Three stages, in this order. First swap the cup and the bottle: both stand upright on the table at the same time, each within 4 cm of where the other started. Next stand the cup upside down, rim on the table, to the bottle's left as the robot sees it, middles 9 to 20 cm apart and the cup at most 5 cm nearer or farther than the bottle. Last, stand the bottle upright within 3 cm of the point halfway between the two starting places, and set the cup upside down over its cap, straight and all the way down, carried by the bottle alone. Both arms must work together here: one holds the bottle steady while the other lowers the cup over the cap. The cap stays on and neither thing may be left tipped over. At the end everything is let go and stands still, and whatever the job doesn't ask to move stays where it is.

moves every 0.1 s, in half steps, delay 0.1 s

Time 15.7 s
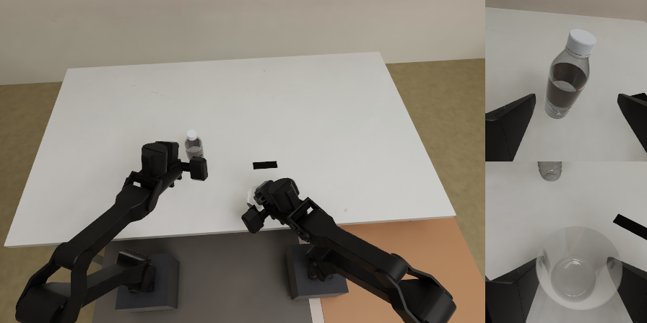C560 R510705340449566555574501568063 L459684365531549582594469482086

R496454506499508510494 L529484483501486432500
R487450519493518528494 L531486480497490430500
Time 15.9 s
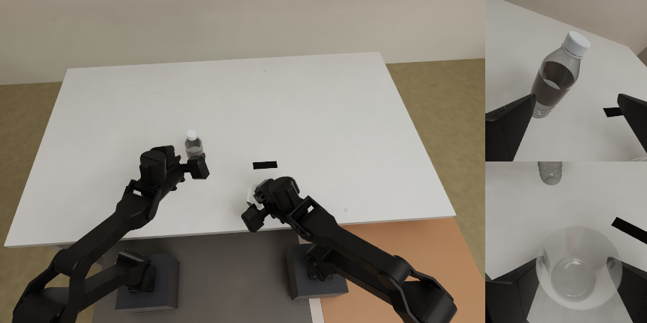C560 R509701341448564556575503566063 L462682363537540584585448487086

R481454527488528545504 L529486481497494430500
R476460535485532559500 L527486481493498430500
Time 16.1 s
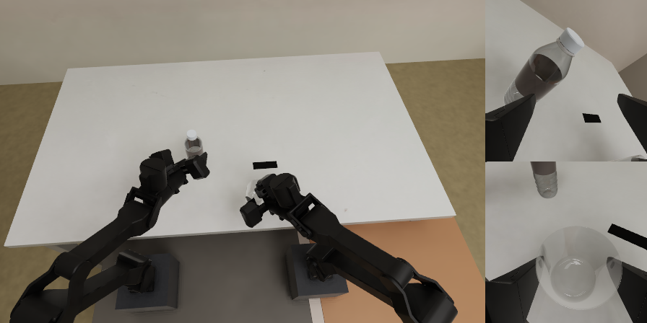C560 R507696343445559559580516558063 L465681361543532585570429491086

R474462539483534563500 L529486479493500430500
R472466541481530567500 L529488481489504430500
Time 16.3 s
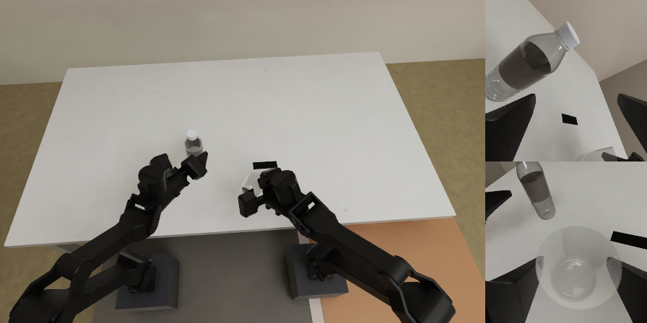C560 R504693347441550563581537546063 L468679359549523584551414493086

R472468539479528567500 L529486481489506430500
R476466539479524567500 L525486483489508438500
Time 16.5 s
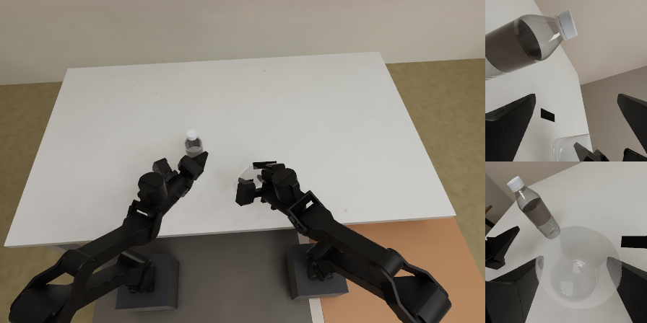C560 R501690351438541567574558534063 L471678357554513583529404497086

R474464539479520567500 L525490481487510445500
R476468541479514567500 L515494489490508462500
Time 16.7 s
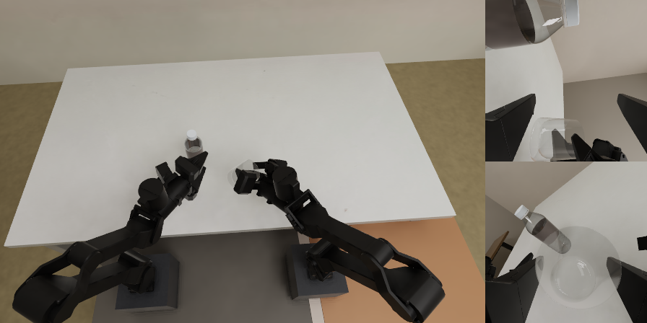C560 R499687355435531570562575523063 L473676355558505581510400500086

R474466539479512569500 L510496494495506478500
R474466539477508569500 L502500498498502492500
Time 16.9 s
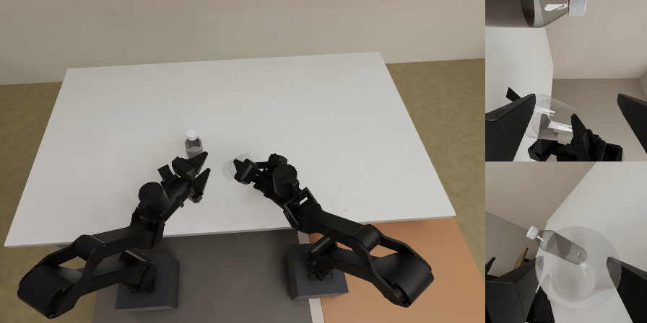C560 R495684359432520571543589515063 L475676355560502580501400502086

R474466537477504567500
R480472533483502555500
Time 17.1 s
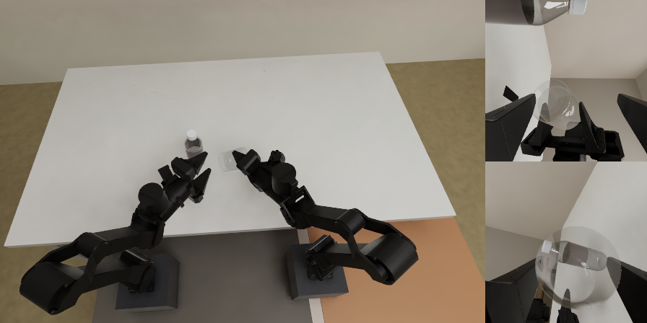C560 R492680363431510572521598506063 L475676355560502580500400503086

R483476525486498543500
R489486515493498524500
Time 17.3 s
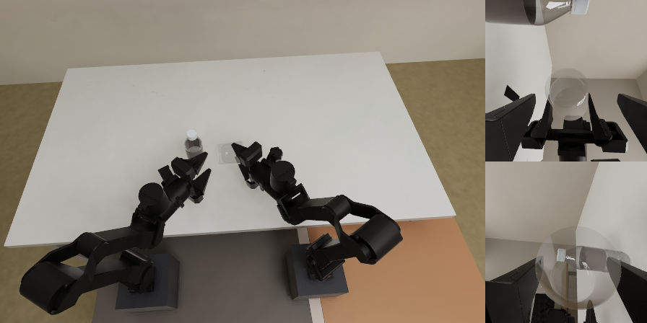C560 R490678366431503572505600501063 L475676355560502580500400503086

R494496506497498510500
R498498500
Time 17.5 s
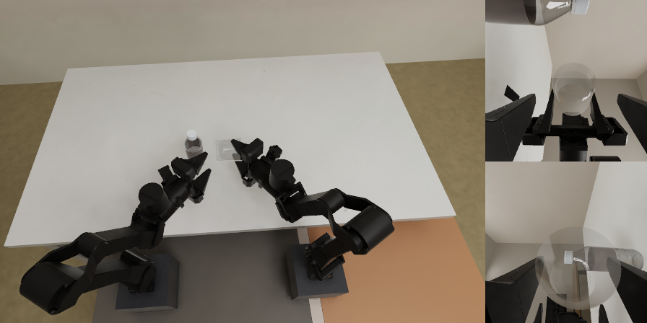C560 R489677366430501571501600499063 L475676355560502580500400503086

hold
hold
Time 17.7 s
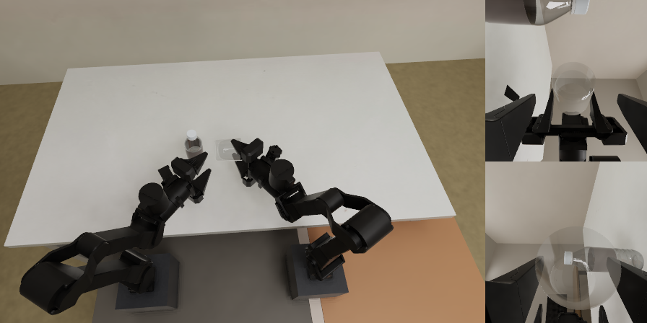C560 R490677367430501572501600499063 L475676355560502580500400503086

hold
hold
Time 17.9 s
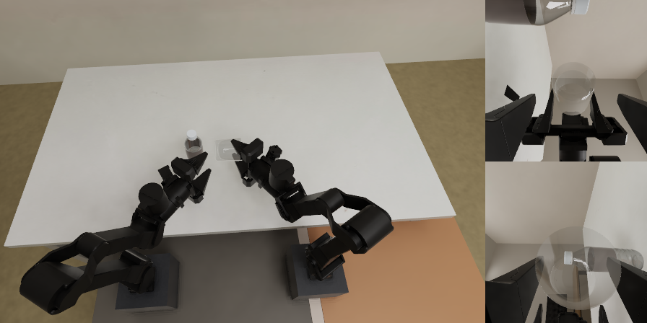C560 R490677367430501572501600499063 L475676355560502580500400503086

L506498508
L513502515
L530500533
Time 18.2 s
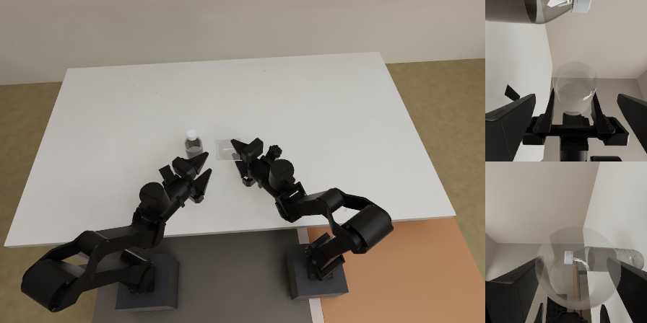C560 R490677367430501572501600499063 L476676356560502580500400503086

L540502548
L538500548
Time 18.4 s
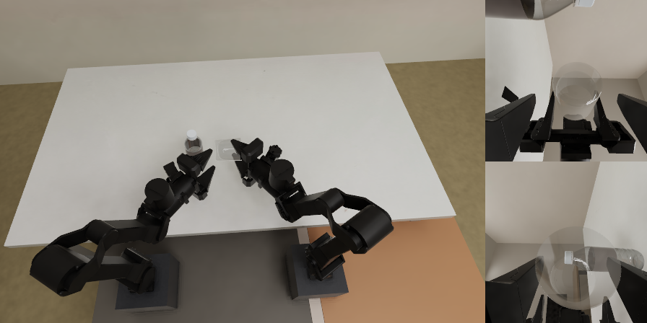C560 R490677367430501572501600499063 L480677360560502580500400503086

L530500539
L515500521
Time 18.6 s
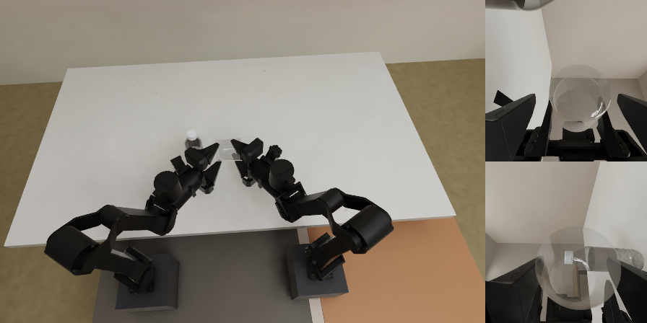C560 R490677367430501571501600499063 L483677364560502580500400503086

L504500510
L502500504500500500494
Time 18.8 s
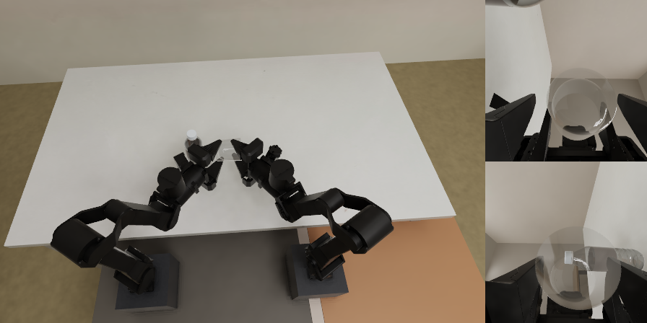C560 R490677367430501571501600499063 L484677365560502580500400503086

L502500502500500500494
L502500502500500500488
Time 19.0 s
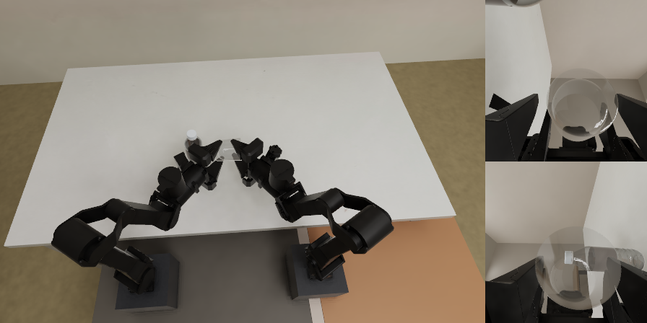C560 R490677367430501571501600499063 L484677366560502580500400503078

L502500500500500500488
L500500500500500500488
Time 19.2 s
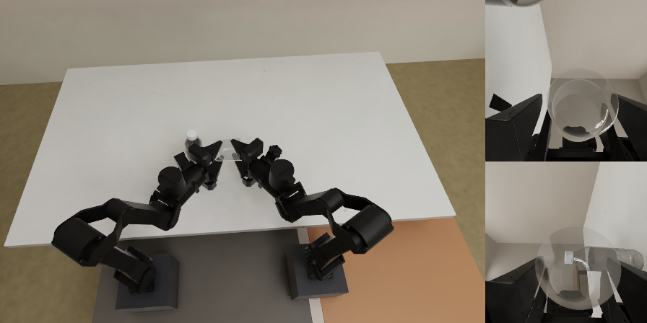C560 R490677367430502572501600499063 L484677366560502580500400503065

L500500500500500500488
L502500500500500500488
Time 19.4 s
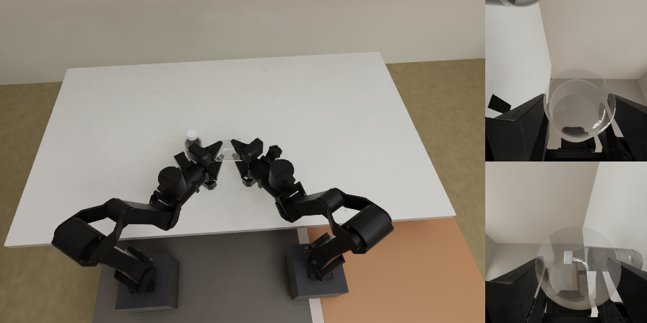C560 R490677367430502571501600499063 L484677366560502580500400503063

L500500500500500500488
L500500500500500500488
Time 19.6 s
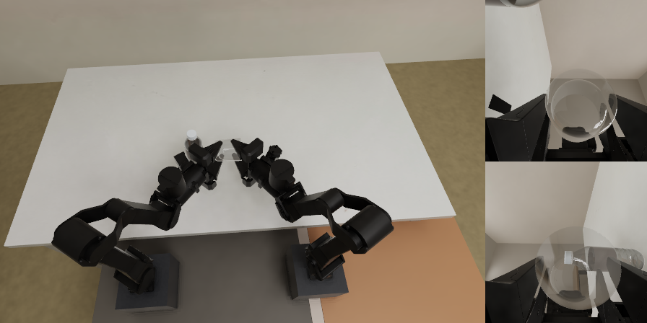C560 R490677367430501572501600499063 L484677366560502580500400503061

L500500500500500500494
R500500500500500500523 L500500500500500500494
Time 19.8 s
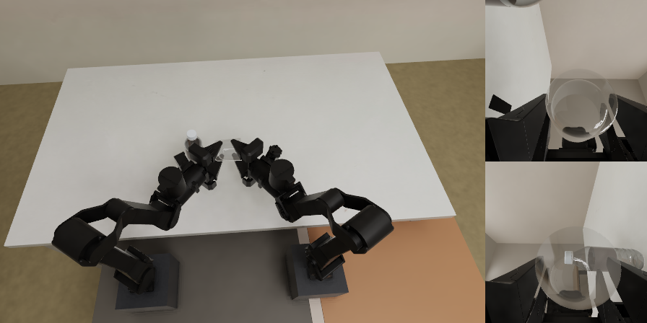C560 R490677367430501572501600499063 L484677366560502580500400503060

R500500500500502500523 L500500500500500500494
R500498500500502500515 L500500500500500500504
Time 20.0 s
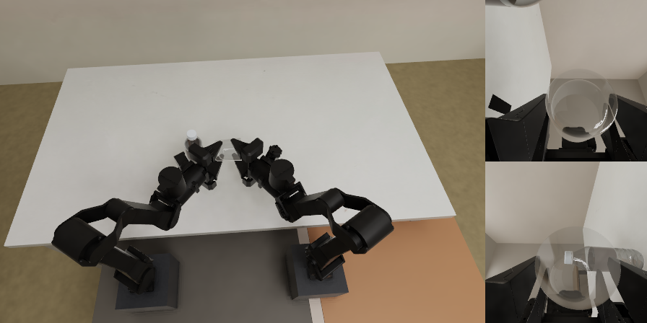C560 R489677366430501571501600499089 L484677366560502580500400503061

hold
R506502502 L494500500
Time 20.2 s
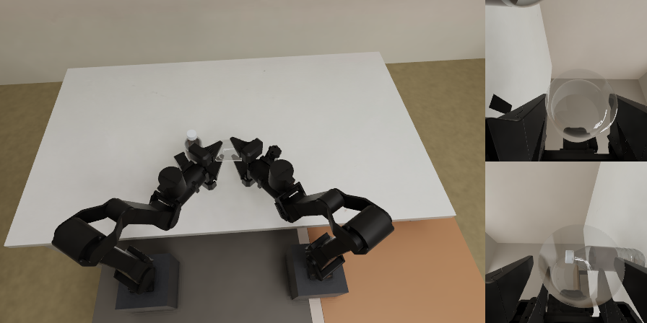C560 R489677366430501572501600499086 L484677366560502580500400503061

R508502502 L486500501
R518502501502498496500 L462502494502500504500
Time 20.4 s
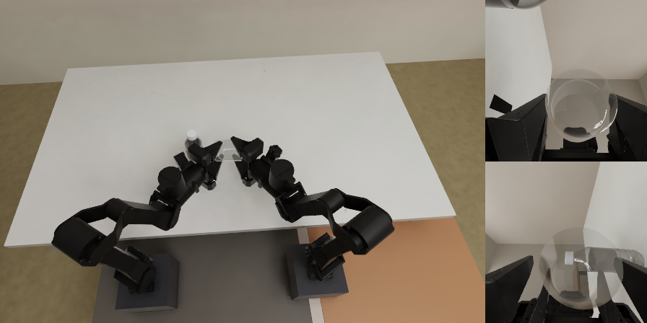C560 R490677367431501572501600499086 L483677366560503580500400503061

R526504501506498492500 L439504487502498508500
R510506501517496477500 L428512470505494526500
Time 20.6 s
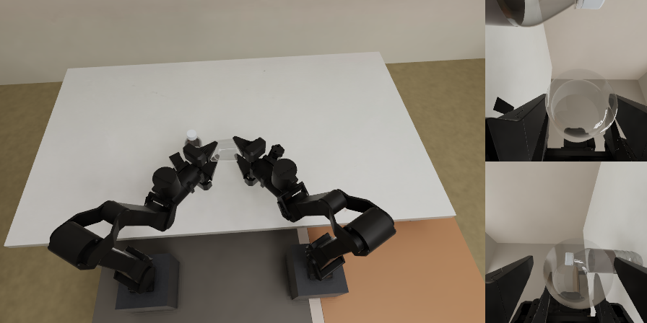C560 R493677367430502571503600501086 L477677365560503580502400502061

R486508499526492463500 L428518454508492542500
R466510500538490452500 L427526448509488556500
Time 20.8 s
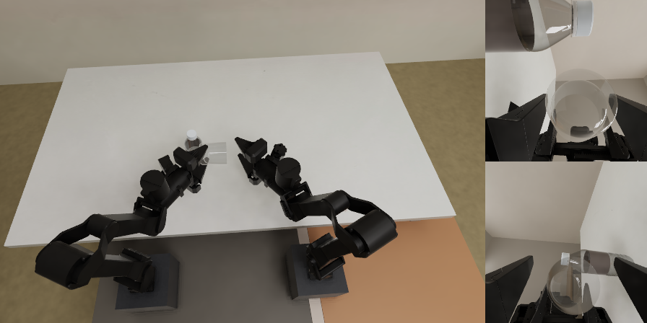C560 R492678367428504570515598510086 L469679360557509582516401500061

R458514500541488448500 L423528452509484562500
R458522500543488446500 L417532472505482566500
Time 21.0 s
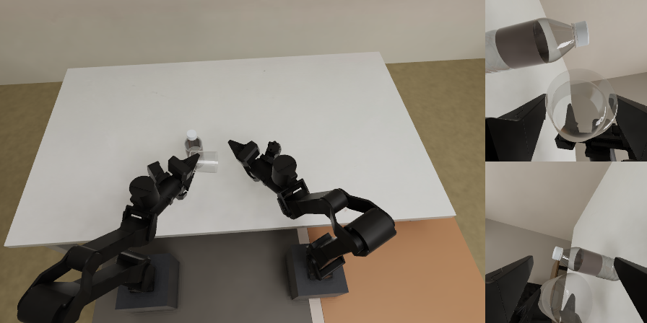C560 R488679367425507566531592526086 L462681355551517584536407498061

R460528500543488448500 L407536491501478566500
R468534502545488448500 L407532513499480566500
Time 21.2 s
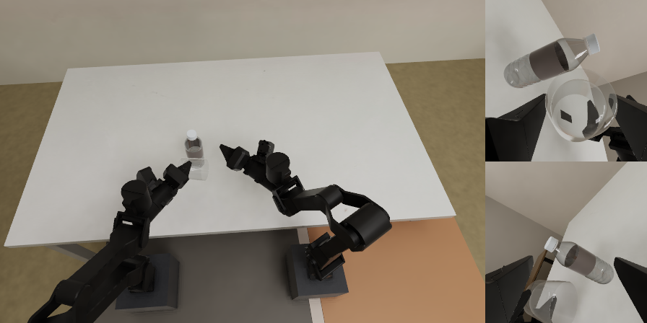C560 R485682367424511564545580540086 L453685354540527588556417500061

R470538501545488448500 L409530529495484566500
R468536500546486450500 L412526544491490565500
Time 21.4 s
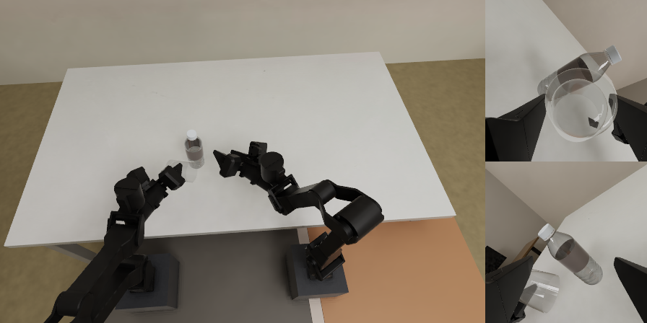C560 R482686368423514562555563555086 L443688357528536589574433505061

R466534500546484450500 L416528550487494563500
R462532500548482452500 L419526558485502561500
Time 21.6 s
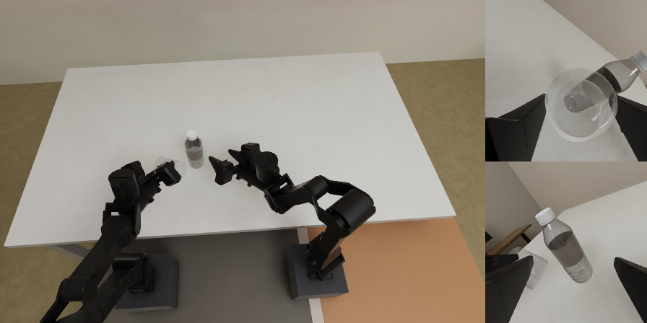C560 R479689368421518559560543567086 L435691361518545587586450508061

R462530500548480452500 L423526564483506559500
R466522498540482460500 L429524568481512555500
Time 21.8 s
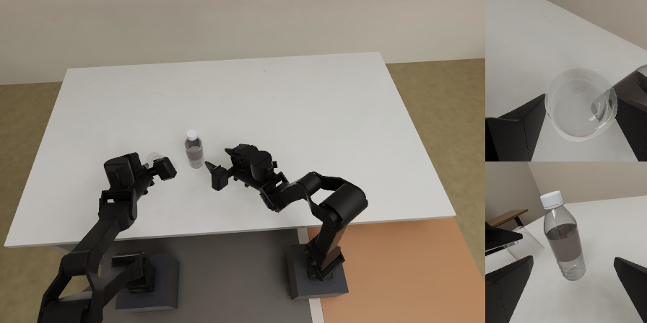C560 R475692368420521556560521577086 L427694367510553584595470508061

R472516497532486468500 L437522567479518551500
R484510499517492483500 L453524552482516537500
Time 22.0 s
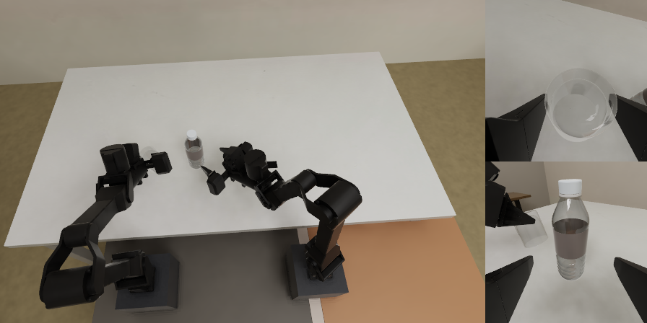C560 R473693368419524554557505582086 L420697374505561579599487504061

R494504500508498492500 L468528538487512527500
L483528519495506512500
